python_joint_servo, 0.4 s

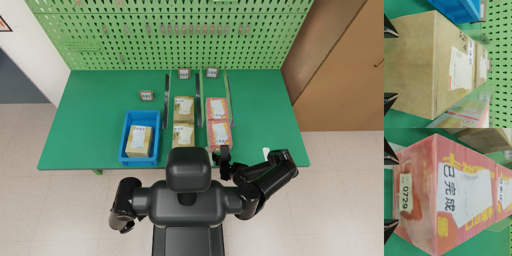R joints 111 -125 -42 -120 -81 -34 -63, 386 -211 56, 79 1 -62, 0 -100 -1, 72. L joints 12 23 -54 -110 22 7 57, 348 27 54, 93 -1 -38, -1 -100 0, 72. Camera -170 -5 1337, 50 -2 -86, -1 -100 1
right.servo_j([1.945, -2.182, -0.736, -2.100, -1.406, -0.595, -1.106])
right.gripper.move(0.072)
left.servo_j([0.204, 0.404, -0.947, -1.922, 0.391, 0.126, 1.002])
left.gripper.move(0.072)

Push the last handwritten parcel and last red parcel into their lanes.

right.servo_j([1.924, -2.193, -0.728, -2.085, -1.434, -0.592, -1.093])
right.gripper.move(0.073)
left.servo_j([0.193, 0.397, -0.938, -1.913, 0.394, 0.131, 0.996])
left.gripper.move(0.073)
